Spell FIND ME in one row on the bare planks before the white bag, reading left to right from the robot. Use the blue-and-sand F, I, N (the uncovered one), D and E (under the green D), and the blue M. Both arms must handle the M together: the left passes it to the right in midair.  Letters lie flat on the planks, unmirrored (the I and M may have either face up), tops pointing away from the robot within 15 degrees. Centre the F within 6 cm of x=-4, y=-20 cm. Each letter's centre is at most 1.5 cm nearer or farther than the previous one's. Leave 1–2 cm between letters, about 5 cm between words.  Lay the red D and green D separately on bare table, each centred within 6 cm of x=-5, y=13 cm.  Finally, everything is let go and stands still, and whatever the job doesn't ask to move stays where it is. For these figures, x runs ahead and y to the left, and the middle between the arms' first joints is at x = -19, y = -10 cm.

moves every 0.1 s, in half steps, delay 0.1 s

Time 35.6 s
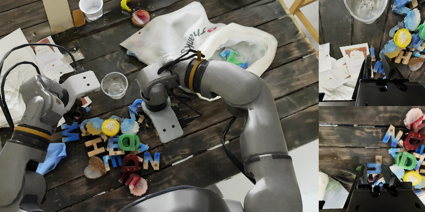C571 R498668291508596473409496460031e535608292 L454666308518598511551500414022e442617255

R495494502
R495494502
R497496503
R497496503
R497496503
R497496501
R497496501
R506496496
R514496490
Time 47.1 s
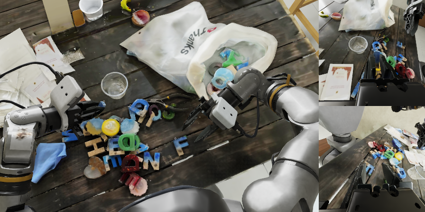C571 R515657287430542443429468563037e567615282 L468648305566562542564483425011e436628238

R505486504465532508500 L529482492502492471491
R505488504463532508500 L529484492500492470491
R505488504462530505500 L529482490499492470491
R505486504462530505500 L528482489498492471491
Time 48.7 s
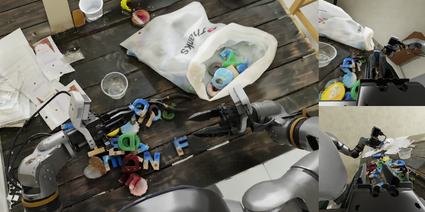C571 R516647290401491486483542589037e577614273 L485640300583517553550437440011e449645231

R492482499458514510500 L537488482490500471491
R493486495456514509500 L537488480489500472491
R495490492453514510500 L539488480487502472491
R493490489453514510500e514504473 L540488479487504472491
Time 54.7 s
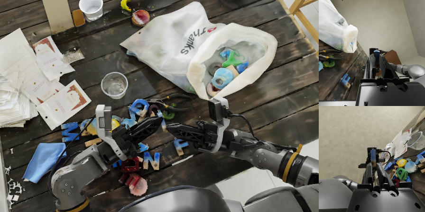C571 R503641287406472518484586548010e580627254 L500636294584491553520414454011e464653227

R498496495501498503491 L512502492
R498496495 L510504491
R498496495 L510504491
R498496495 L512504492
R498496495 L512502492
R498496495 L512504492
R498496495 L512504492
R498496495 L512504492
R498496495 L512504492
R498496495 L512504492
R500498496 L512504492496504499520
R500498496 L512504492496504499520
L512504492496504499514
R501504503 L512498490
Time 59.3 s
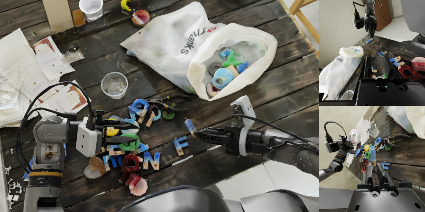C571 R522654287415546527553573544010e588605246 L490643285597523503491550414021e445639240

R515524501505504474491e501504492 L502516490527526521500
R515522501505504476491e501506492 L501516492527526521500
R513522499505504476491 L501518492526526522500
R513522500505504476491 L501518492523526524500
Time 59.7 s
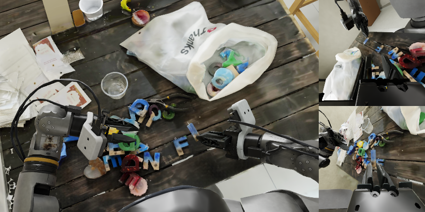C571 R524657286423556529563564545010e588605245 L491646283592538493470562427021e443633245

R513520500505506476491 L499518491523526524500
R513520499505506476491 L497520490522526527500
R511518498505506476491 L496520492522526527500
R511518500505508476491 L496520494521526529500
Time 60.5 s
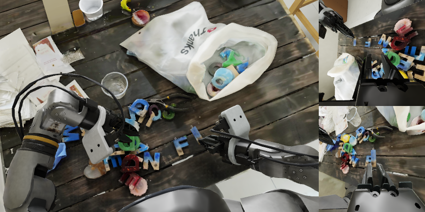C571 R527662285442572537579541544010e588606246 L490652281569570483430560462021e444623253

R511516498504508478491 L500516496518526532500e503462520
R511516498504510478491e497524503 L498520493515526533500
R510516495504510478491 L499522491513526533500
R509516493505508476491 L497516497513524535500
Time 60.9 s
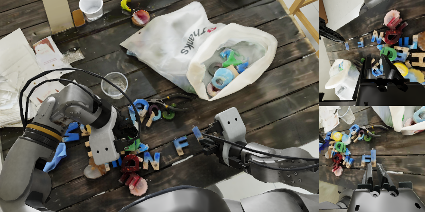C571 R528664286452577542586530542010e587609248 L489655280550585483414547481021e444618257

R511516493505508476491 L497514497515524535500
R511516493505508476491 L496514499512522536500e514466520
R512518492502508477491 L499514497511522538500e517462523
R510516491502508477491 L497516497509522538500
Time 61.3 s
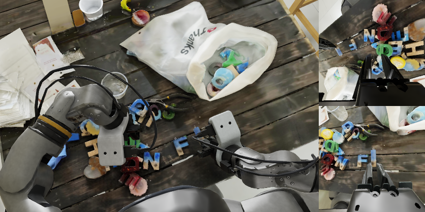C571 R529665286465580548591517539010e585617248 L488657280528595486404528499021e447614260

R509514488505508476491e454608457 L498522493508520537500
R507516486503504482491e457584454 L497520497506516530500
R513518488502498484491e479536471 L498516499504512523500e520478514
R517518494503496486491 L498514499504508517500e515474512
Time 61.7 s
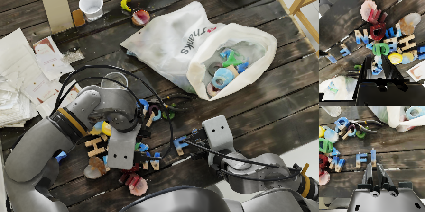C571 R529667285474582551594509534010e579631243 L487660279506599489401507512021e450610263

R505514493 L499512497502504511500
R505512493 L500516494
R505512493 L503514497
R505512493 L503514499e507486505
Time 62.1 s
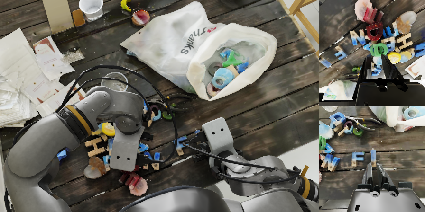C571 R530668284476582552593505536010e579631242 L486662279499600491401500515021e452607264

R505512493 L503516499e507484505
R505512493 L501516498
R505510493 L503514497
R504508495 L503508499
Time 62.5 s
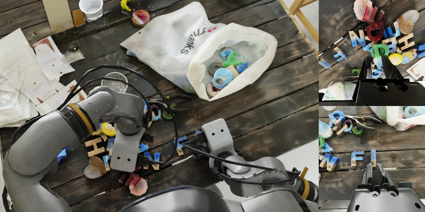C571 R530669284476582552593505536010e579631241 L486664279499600491401500515021e453605265

R502508494 L503506499
R502508494 L503504499
R503506493 L503504499
R504506495 L503504499
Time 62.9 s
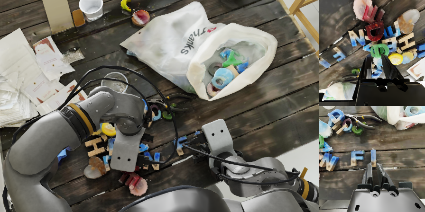C571 R530670284476582552593505536010e579632241 L486664279499600491401500515021e453605265

R504506495 L503504499
R504506495 L503504499
R504506495 L503504499
R504504495 L503504499
R504504495 L503504497
R504504495 L503504497
R504506495 L503502499
R504506495
R504504495
R504504495
R504504495
R504506495
R504506495
R504504495
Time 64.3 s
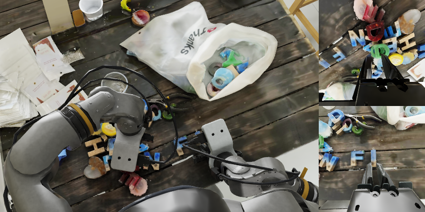C571 R530670284476582552593505536010e578632241 L487664279499600491401500515021e453605265

R504504495
R504504495
R504504495
R504506495
R504504495
R500510496
R497516497497502497491
R500518496496502494491
R501518496496502494491
R502516494
R500516494
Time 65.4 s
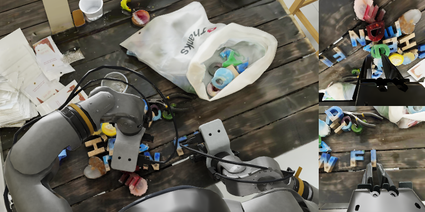C571 R529672284477583551594504535010e577633241 L487664279499600490401500515021e453605265

R501514496
R501514496
R501514496
R502510494
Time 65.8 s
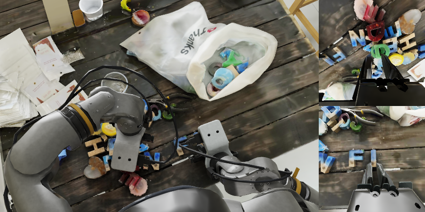C571 R529673284478583551594503535010e577634241 L487664279499600490401500515021e453605265

R502508494
R502506494
R502506494
R502506494
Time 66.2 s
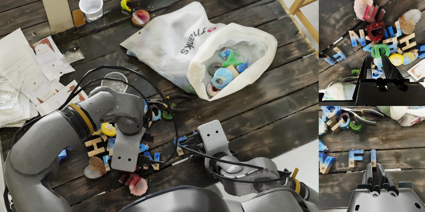C571 R529674284478583551594503535010e576634241 L487664279499600490401500515021e453605265

R502506494
R503506493
R503506493
R503506493
R502506494
R502506494
R502506494
R502506494
R502506494
R503506493
R503506493
R502506494
R502506494
R503506493
R503506493
R503506493
R502506494
R502506494
R502506494
R503506493
R503506493 L498504499500492500500
R502506494 L496510499501484498500
R502506494 L494512500501478498500
R503506493 L493508502500482500500
R503506493 L495508502500484500500
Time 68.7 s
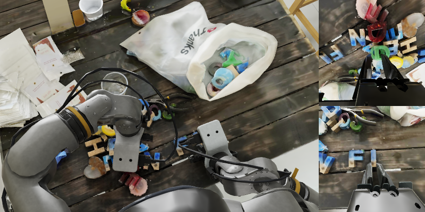C571 R529674284478583551594503535010e576634241 L487666279501600490400501506021e452606264

R503506493 L496510500500482500500
R502506494 L494512500498480499500e493496495
R502506494 L494510500500484500500e496492499
R502506494 L494510498500492500500
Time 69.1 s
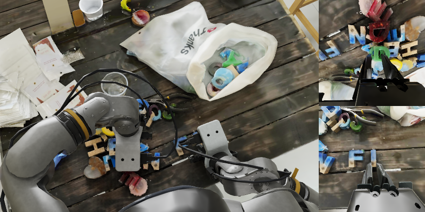C571 R529674284478583551594503535010e576634241 L486668280502600491400502497021e451607264

R502506494 L498510499
R503506493 L498512499
R503506493 L496512500
R503506493 L497510501
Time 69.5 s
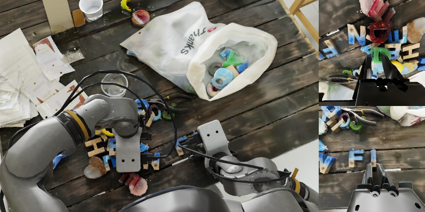C571 R529674284478583551594503535010e576634241 L486669279503599490400503494021e451607264

R502506494 L497508501
R502506494 L498508499
R502506494 L498510499
R503506493 L498510499
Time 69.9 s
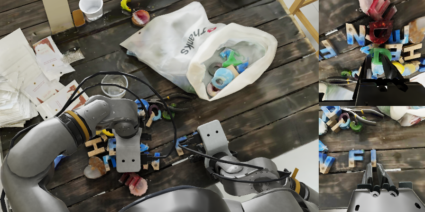C571 R529674284478583551594503535010e576634241 L486671279503600490400502494021e451608264

R503506493 L498510499
R503506493 L498510499
R502506494 L497510501
R502506494 L496508499
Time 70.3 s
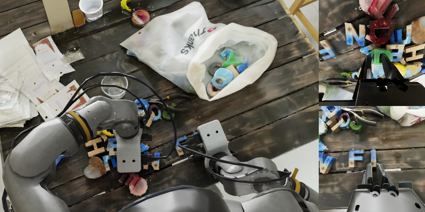C571 R529674284478583551594503535010e576634241 L487672279503600491400503494021e451609264

R502506494 L500500500
R503506493 L500500500500500500500
R503506493 L500498500
R503506493 L498498499
R502506494
R502506494496500499514 L497496501
R502506494494500498511 L497496501
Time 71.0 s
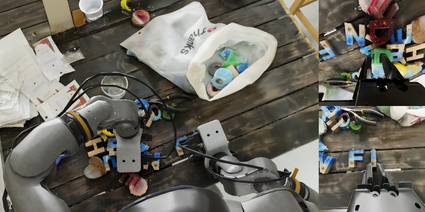C571 R529674284478583551594503535011e576634241 L487672279503600491400503495021e451609264

R503506493494500498508 L497496501500498500479
R503506493 L497496501500498500479
R503504493 L497496501500498500488
R503504493 L500496500500498500488
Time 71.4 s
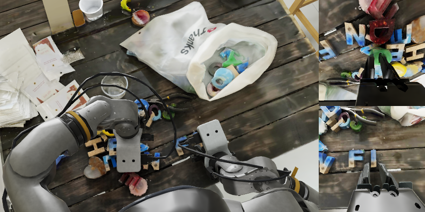C571 R529674284478583551593503535020e576634241 L487672279503600491400503495013e451608264

R502504494 L500496500500498500488
R502496494 L500490500
R502488494 L500484500
R500478496 L500474500
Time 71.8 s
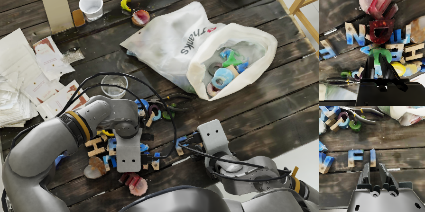C571 R529673284479584551594503535020e576634242 L486671279503600491400503495013e451608264

R496472499 L502468501
R493474506 L502466501
R494478511 L503468499
R496488505 L503478497
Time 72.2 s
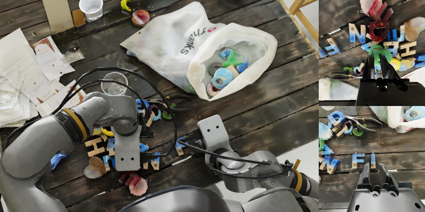C571 R528668286478583551593502536020e577634246 L486666280503600491400502494013e450605263

R501498498 L503488497
R503504497 L503496499
R503504497
R503504497
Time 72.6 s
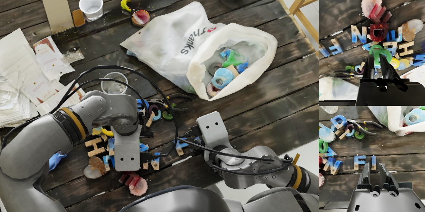C571 R528667287478583551593503536020e577634248 L486665279503600491400503495013e450604263

R503504497
R503504497
R503504497
R503504497
R503504497
R503504497
R503504497
R503504497
R503504497
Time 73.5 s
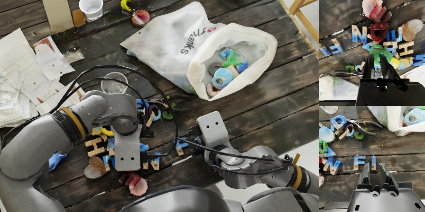C571 R528667287478583550593503536020e577634248 L487664279503600491400503494013e450604263

R503504499
hold
hold
hold
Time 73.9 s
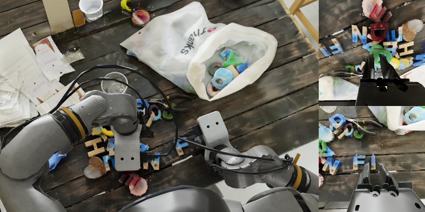C571 R528667287479584550594503535020e577634248 L487664279503600491400503494013e450603263

hold
L488500491500496500490
L477500483500492500490
L459502466500484500490
L447506453499480502490
L451510454499482502490
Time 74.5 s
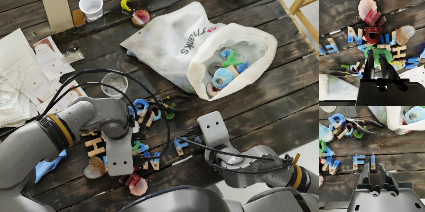C571 R528667287479584550594503535020e577634248 L481663277504600492401503486013e445602259

L451510454499482502490
L446510450497480501490
L444510449497478501490
L445510447497480501490
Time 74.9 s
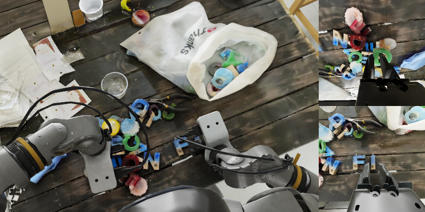C571 R528667287479584550594503535020e577634248 L471664269505600492404502471013e436601248

L443510447499480502490
L444510449499480502490
L447512446497482501490
L444512445496480500490
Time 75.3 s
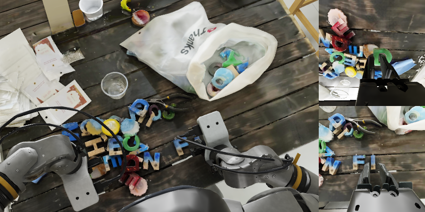C571 R528667287479584550594503535020e577634248 L461664262505600494410502456013e430599236

L446512446496480500490
L446516446496480500490
L445520447497480501490
L446520450496482500490
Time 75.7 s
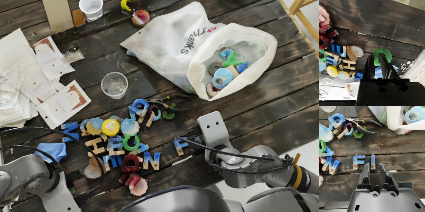C571 R528667287479584550594503535020e577634248 L451665254506600495418502443013e429598224

L465516463496490500490
L473524469496494500490
L479530471
L476530472496496500490
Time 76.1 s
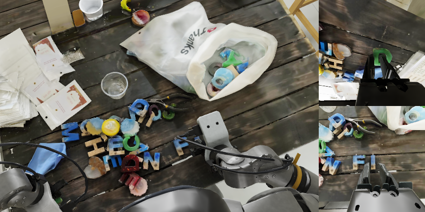C571 R528667287479584550594503535020e577634248 L445668250507600495422502437013e429597219

L479526475
L483524477
L488520476495500502490
L491516479493500502490
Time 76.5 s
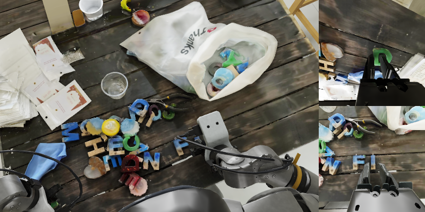C571 R528667287479584550594503535020e577634248 L442671248507600496423503436013e429598218

L496516483
L497518484
L497522484
L497522484
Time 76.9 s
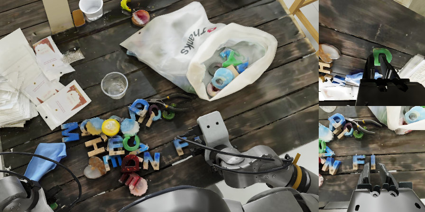C571 R528667287479584550594503535020e577634248 L441672247507600495424502435013e429598218

L497518484
L499514485
L499510485
L499510485
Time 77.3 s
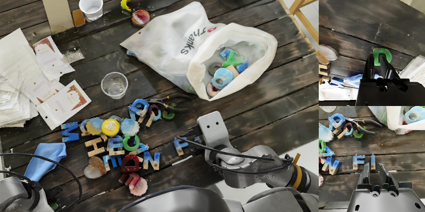C571 R528667287479584550594503535020e577634248 L441674247507600495424502435013e429599219

L499510485
L499510485
L499508485
L501508485
L501508485
L499508485
L499508487
L499508485
L501508485
L501508485
L501508485
L501508485
L501508485
L499508485
L499508485
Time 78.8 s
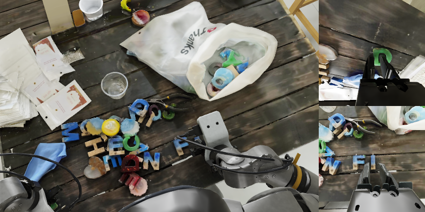C571 R528667287479584550594503535020e577634248 L441674247506600495424502435013e429599219

L500506489
L500506489
L500506489
L502506490
L500506489
L500506489
L500506489
L500506489498500499514
L502506490498500499511
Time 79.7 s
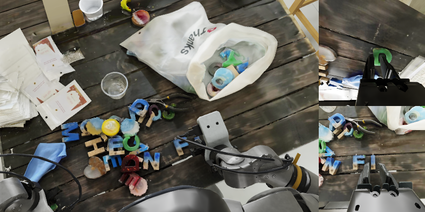C571 R528667287479584550594503535020e577634248 L441674246506600494424501435014e429599219

L500504494497500501508
L500502494
L500502494
L500502494
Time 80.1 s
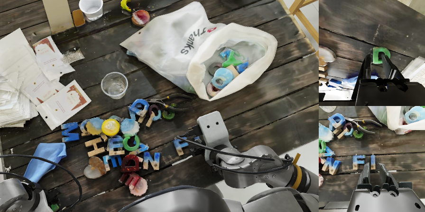C571 R528667287479584550594503535020e577634248 L441675246506600494424501435023e429599219

L500490496
L500476496
L521454506498508499500
L543440516498516499500
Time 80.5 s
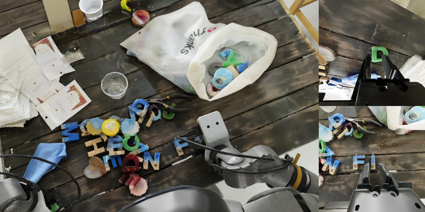C571 R528667287479584550594503535020e577634248 L440672246504600494423499436023e429598218

L566450524497524501500
L573468527496528500500
L566484524496524500500
L562490527497522503529
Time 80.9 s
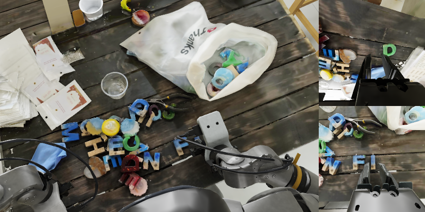C571 R528667287479584550594503535020e577634248 L450664250502600492414498448023e429597222

L567494531497524503529
L564496530499522504516
L560500529499520504500e512522566
L564502530499522504500e519522575
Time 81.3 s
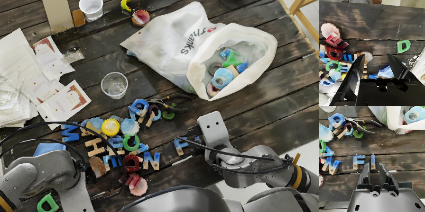C571 R528667287479584550594503535020e577634248 L461664255498600491408495462052e430599234

L564502530499522504500
L558498532498520506500
L556500532499520504500
L555500531499520504500
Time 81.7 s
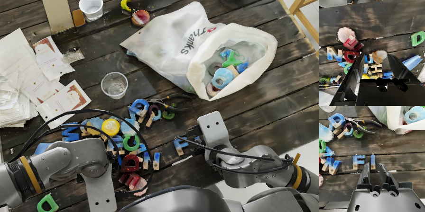C571 R528667287479584550594503535020e577634248 L472664260495599490403492477052e434602247

L533500521499510502500
L527498519499508502500e530484535
L526498516499508502500e532478533
L529502513499510504500
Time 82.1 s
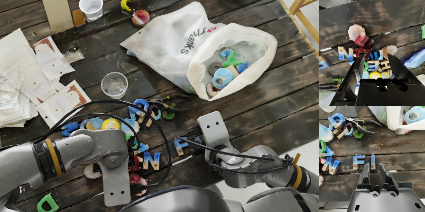C571 R528667287479584550594503535020e577634248 L479664264492599491401491487052e440603255

L521504508497506501500
L518500509499506502500
L515498510
L511498506e519480513
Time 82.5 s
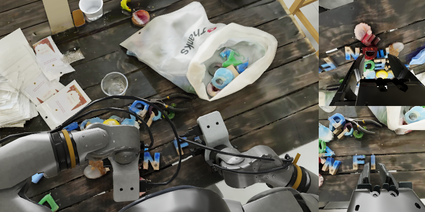C571 R528667287479584550594503535020e577634248 L483665265490599490401490492052e445601260

L508498507500502500500e517478511
L509500505498504499500
L514502503498506499500
L513500505
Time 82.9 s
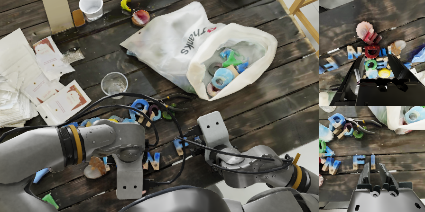C571 R528667287479584550594503535020e577634248 L484665266489599491401489494052e448599262

L509498503
L505498504
L503496503
L503496503
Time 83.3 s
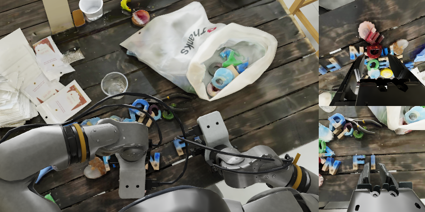C571 R528667287479584550594503535020e577634248 L485665267490599491401489496052e449599262

L504496501
L504496501
L504496501
L504496501
L503498503
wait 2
L501504498
L499512497498500499500
L499520497
L497526497498498499500
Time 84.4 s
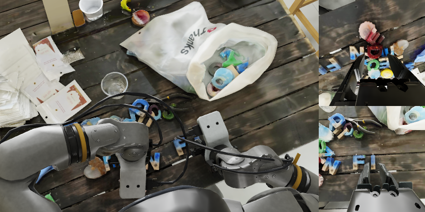C571 R528667287479584550594503535020e577634248 L486666266490599490401489495052e449600263

L498526499
L497524501
L497520503
L497518503
